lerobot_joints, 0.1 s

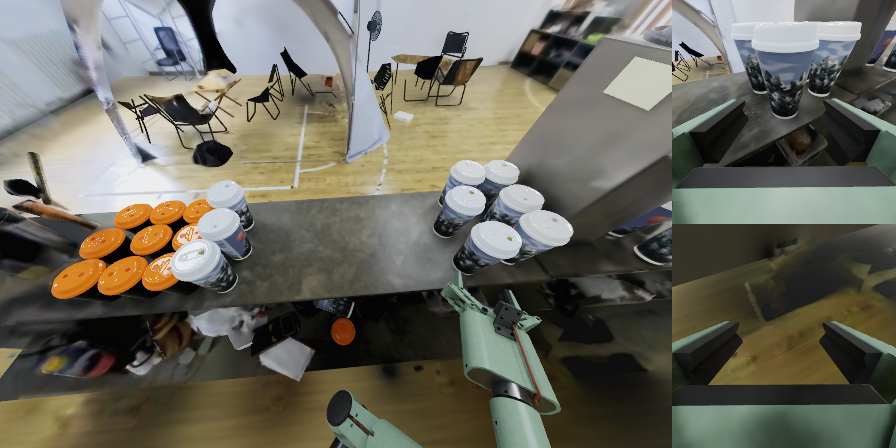R joints 111 -85 -75 -42 22 19 -14, 719 -434 -728, 72 -1 -70, -2 -100 0, 75. L joints 2 97 -60 -83 3 105 -43, 790 130 86, 94 -6 -34, -7 -100 0, 73. Torso joints 354. Base. Camera 547 356 483, 56 24 -79, 38 -93 -1
{"right_j1.pos": 111.2, "right_j2.pos": -85.3, "right_j3.pos": -75.3, "right_j4.pos": -42.4, "right_j5.pos": 21.8, "right_j6.pos": 19.4, "right_j7.pos": -13.9, "right_grip.pos": 100, "left_j1.pos": 1.6, "left_j2.pos": 97.2, "left_j3.pos": -60.2, "left_j4.pos": -83.4, "left_j5.pos": 2.9, "left_j6.pos": 105.0, "left_j7.pos": -43.3, "left_grip.pos": 97, "t1.pos": 353.5, "forward.pos": 0.0, "left.pos": 0.0, "turn_left.pos": 0.0}

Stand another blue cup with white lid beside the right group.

{"right_j1.pos": 111.2, "right_j2.pos": -85.3, "right_j3.pos": -75.3, "right_j4.pos": -42.4, "right_j5.pos": 21.8, "right_j6.pos": 19.4, "right_j7.pos": -13.9, "right_grip.pos": 100, "left_j1.pos": 0.8, "left_j2.pos": 97.2, "left_j3.pos": -60.2, "left_j4.pos": -84.0, "left_j5.pos": 2.8, "left_j6.pos": 105.8, "left_j7.pos": -43.3, "left_grip.pos": 100, "t1.pos": 353.5, "forward.pos": 0.0, "left.pos": 0.0, "turn_left.pos": 0.0}
